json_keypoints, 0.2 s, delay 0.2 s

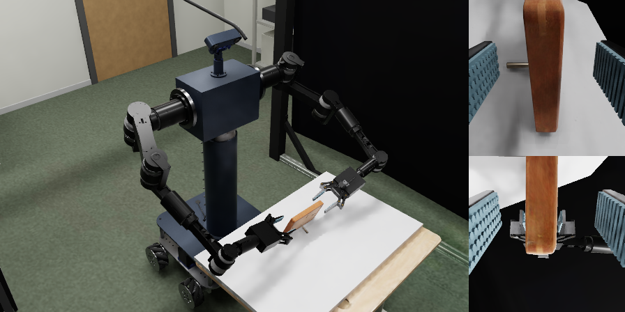R 563 -86 111, -15 94 -32, -94 -3 34, 59. L 563 107 108, -9 -95 -30, -94 -2 34, 60. Base. Camera 1428 -1074 1317, -63 53 -56, 64 77 0
{"right": {"points": [580.6, -198.6, 149.5, 599.5, -85.0, 97.7, 525.6, -87.7, 124.4]}, "left": {"points": [574.4, 221.1, 143.5, 525.8, 106.4, 121.8, 600.6, 107.6, 94.3]}, "base": [0.0, 0.0, 0.000]}

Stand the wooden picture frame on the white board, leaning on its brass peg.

{"right": {"points": [584.7, -212.3, 159.6, 604.2, -98.6, 107.4, 528.9, -101.5, 134.7]}, "left": {"points": [578.3, 236.1, 153.9, 529.5, 121.4, 132.2, 604.6, 122.6, 104.6]}}
